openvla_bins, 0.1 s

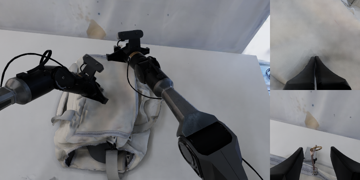R -50 -168 669, -40 -49 78, 92 -23 33, 48. L -131 0 617, 32 15 94, 76 56 -34, 0. Camera 640, 0 -54 -84

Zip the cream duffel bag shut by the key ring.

127 127 131 128 128 128 127 128 129 128 128 128 128 0
